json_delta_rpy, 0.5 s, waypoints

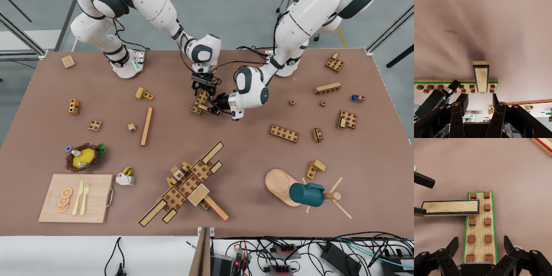R 221 -18 15, 46 -20 -86, -40 -92 0, 90. L 315 34 79, -28 -65 -70, 92 -40 0, 51. Camera 827 28 939, -34 -2 -94, 0 100 -2

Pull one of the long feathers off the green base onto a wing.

{"right": {"position": {"x": 0.5, "y": 0.8, "z": -0.7}, "rotation": {"roll": 0.1, "pitch": 0.4, "yaw": -0.5}, "grip": 0.93}, "left": {"position": {"x": 0.4, "y": -0.1, "z": 0.6}, "rotation": {"roll": 0.0, "pitch": -0.1, "yaw": 0.0}}}
